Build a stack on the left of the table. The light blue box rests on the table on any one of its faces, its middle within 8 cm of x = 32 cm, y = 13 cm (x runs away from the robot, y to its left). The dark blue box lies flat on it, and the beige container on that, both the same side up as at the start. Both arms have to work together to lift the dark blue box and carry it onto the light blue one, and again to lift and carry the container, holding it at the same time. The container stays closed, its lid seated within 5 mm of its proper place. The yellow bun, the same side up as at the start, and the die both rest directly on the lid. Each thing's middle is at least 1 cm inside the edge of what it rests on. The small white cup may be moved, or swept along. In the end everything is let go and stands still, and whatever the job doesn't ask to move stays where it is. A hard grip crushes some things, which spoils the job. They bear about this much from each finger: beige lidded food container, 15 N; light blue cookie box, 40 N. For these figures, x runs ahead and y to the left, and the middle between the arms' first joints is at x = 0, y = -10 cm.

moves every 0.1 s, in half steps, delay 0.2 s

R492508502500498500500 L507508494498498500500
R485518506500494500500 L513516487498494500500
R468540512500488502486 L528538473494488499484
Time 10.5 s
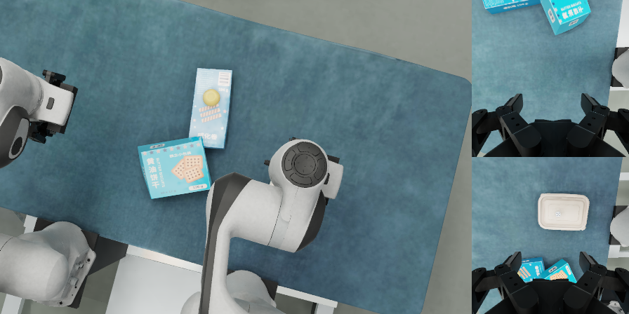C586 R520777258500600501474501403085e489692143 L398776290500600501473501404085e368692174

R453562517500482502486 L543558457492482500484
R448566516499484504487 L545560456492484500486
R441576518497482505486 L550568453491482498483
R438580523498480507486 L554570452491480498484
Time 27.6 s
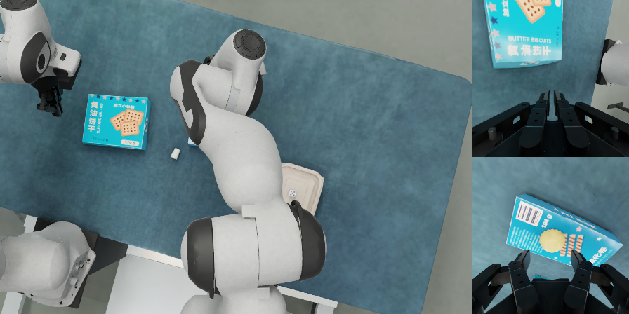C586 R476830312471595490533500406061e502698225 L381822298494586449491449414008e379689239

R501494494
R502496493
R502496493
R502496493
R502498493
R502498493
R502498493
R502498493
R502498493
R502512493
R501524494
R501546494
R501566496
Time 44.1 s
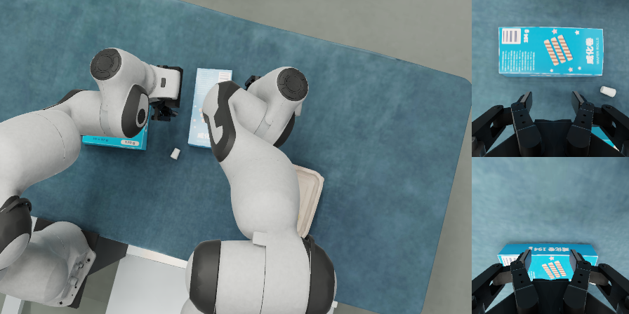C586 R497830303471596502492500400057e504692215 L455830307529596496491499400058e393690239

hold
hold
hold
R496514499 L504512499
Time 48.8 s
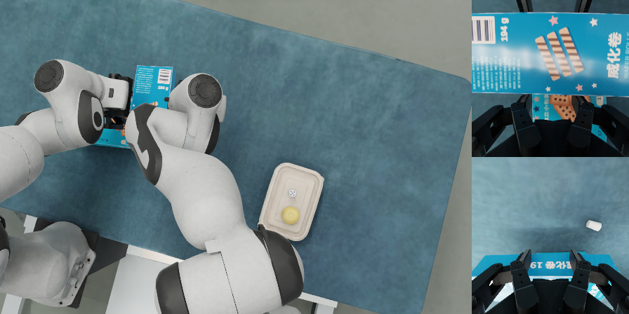C586 R449827298470595502488499401057e492691213 L421830301527596498490501401058e385686227

R372484473 L444466462497502495500
R371486475 L442470463497502495500
R386490480 L455470468
R397504483 L466482471
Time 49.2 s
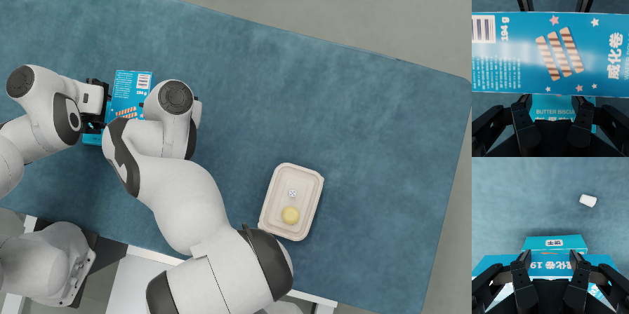C586 R438826294470595503487499401057e489691212 L410830298527596498490501401058e382685223

R408518487 L477490475
R426520491 L495490479
R439528496 L508498482
R449532500 L519506485
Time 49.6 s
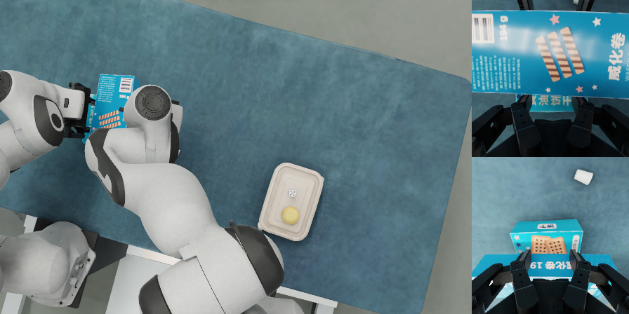C586 R427827292471596503487499401057e486692213 L399831296528596498490501401058e380684221

R453532501 L524512488
R455522502 L528512489
R455516502 L530516489
R458510504504496501500 L531516491
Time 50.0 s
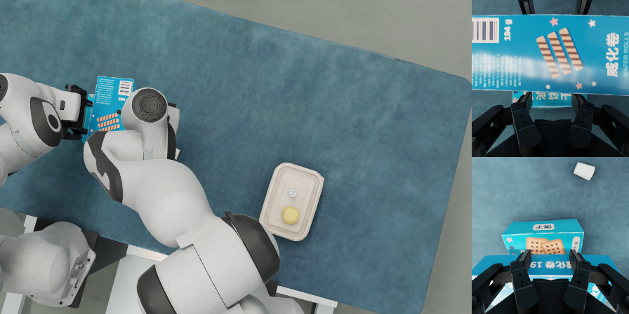C586 R426832291471596502487498401057e485694217 L398832295528596498489501401058e380684222

R460508505506496501500 L533516490
R460508505506496501500 L533516492495502497500
R460508505504496501500 L535516492495502495500
R462508505504494501500 L535518492495502495500
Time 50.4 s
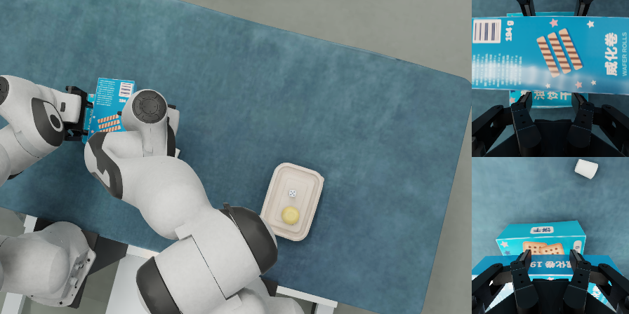C586 R426835291471596502486498401057e484696219 L397835295527596499489502401058e380685224

R462504505504494501500 L535514490495502495500
R462502505504494501500 L535512490493502498500
R462502505504494501500 L535512490493502498500
R462502505504494501500 L535512490493502498500
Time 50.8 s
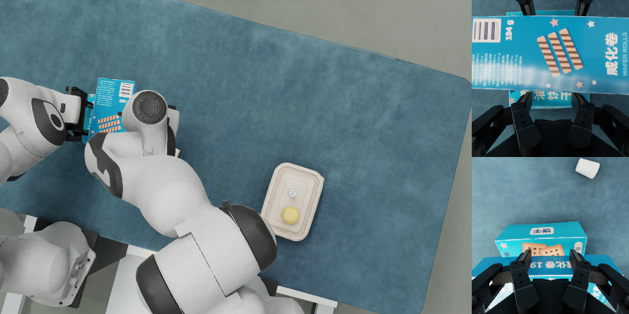C586 R426836291471596502486498401057e484696220 L397835295528596500489503401058e380685226

R462502505504494499500 L535512490493502498500
R462502505504494499500 L535512490493502498500
R462502505504494499500 L535512490493502498500
R462502505504496501500 L535512490493502498500
R462502503 L535512490491502498500
R468500504 L530510489491502498500
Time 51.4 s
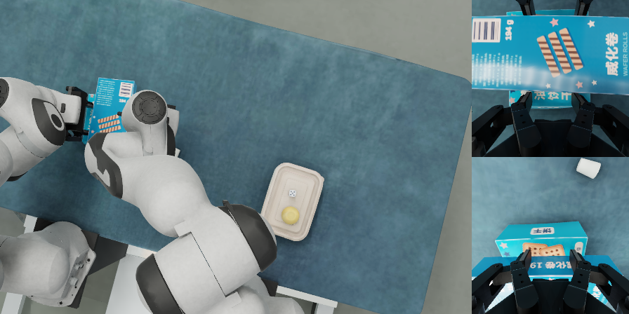C586 R426836291471596502487498401057e485696220 L397836295528596500489503401058e380685226

R476500502 L524508490491502496500
R492498502 L508506492491502496500
R510496500 L493502496491502496500
R528476497 L481482496491502498500
R549456497502494500500 L471464499493502498500
R573428489504496499500 L472428496494502499500
R593402476 L477394491494498499500
R605408458502496501500 L503394479495498497500
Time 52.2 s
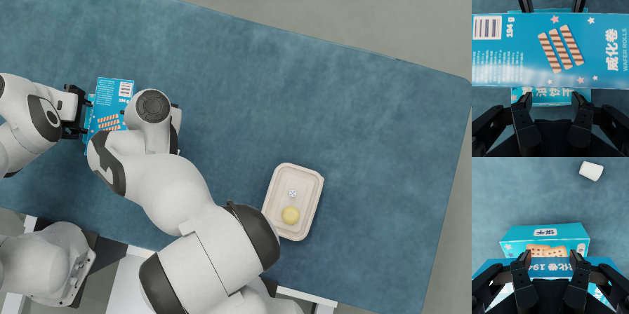C586 R428834293470595503486499401057e486695217 L395834297529596497487501401058e379685223

R612428443502496501500 L525406467495498497500
R608452435504498501500 L536430454
R607476429 L550462443492500502493
R605488430502498501500 L563482436490502502493
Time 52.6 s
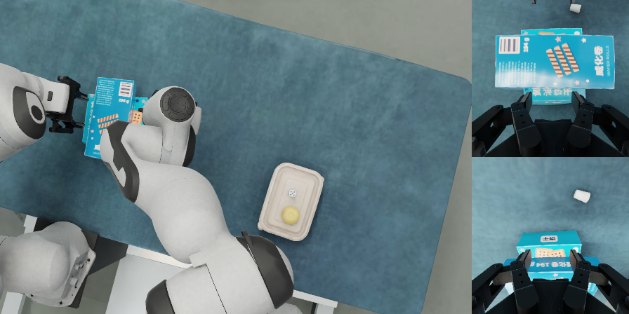C586 R441824291467594504485499401057e490689207 L399820297533594497487501401058e378684213

R605492430502498501500 L574494433488502501494
R584490445 L557496445490500500500
R584488447502498501505 L560494449491498498496
R584486447503498503505 L562492448491496498500
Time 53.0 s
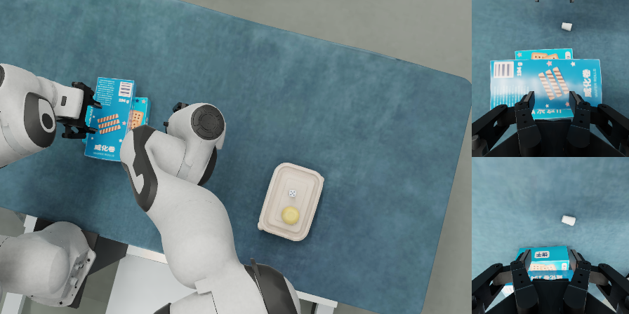C586 R454824283466594505484500401057e491686199 L409819292533594492484498401051e378683208

R593488441503500505500 L573492444489496496500
R576488449 L556492450491498498500
R578486447503498503500 L558492449491498498495
R579486444503498505500 L562492450491498498495
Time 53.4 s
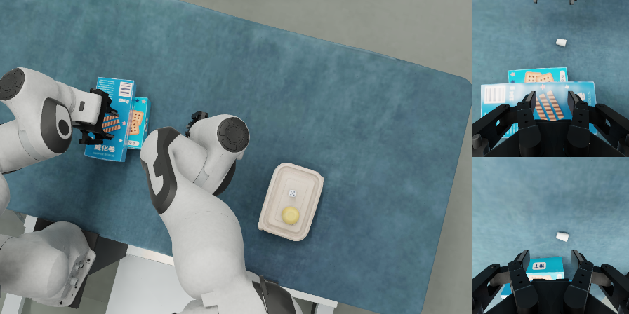C586 R465825279464593506482500402062e493685194 L420819287535593489483495402047e379683208

R587488440504500507500 L571492446489498496495
R572486448503500505500 L555494454491496498500
R573488445503500505500 L557494456489498498495
R573486445503498505500 L562494457489498498495
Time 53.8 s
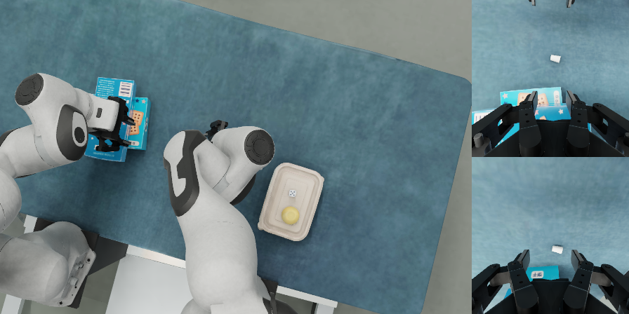C586 R477826274461592507480500402062e494684190 L430819282537592486481493402042e380684207

R580488440504498507500 L574496456489498496500
R564488448504498507500 L559496463489498498500
R568488447503498505500 L562500465489498498495
R571488444503498505500 L566504466487498499495
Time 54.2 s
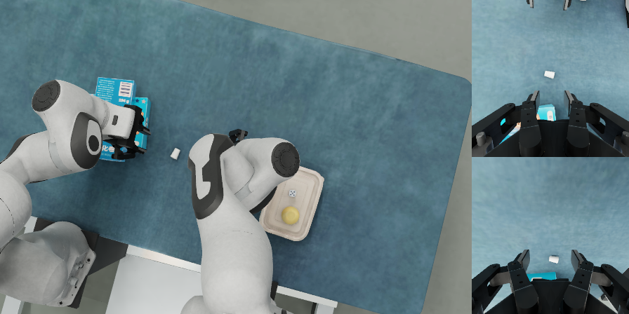C586 R487826269459591509479500402062e496684187 L440818277540590484480491403037e381684207

R580490440503498505500 L578508463487498499500
R565490445503496505500 L560510469488498501500
R568490441503496503500 L565514470490498500500
R570492438501496504500 L567518472489496498500
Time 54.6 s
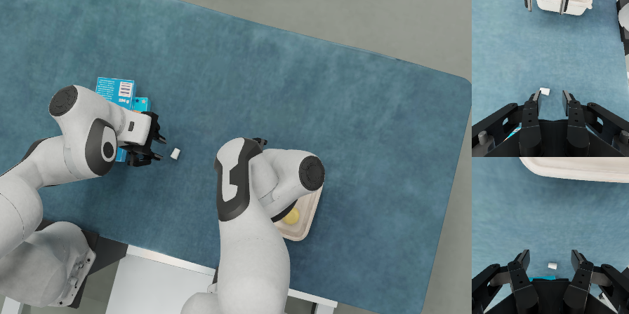C586 R496826265457589511476500403062e498684185 L449817273541589481478489403032e382684208

R577492434501496506500 L577520467489498498500
R558490443501494504500 L559518473490498500500
R562490442503494503500 L562520475490498500491
R564492442503494503500 L568520474490498500491
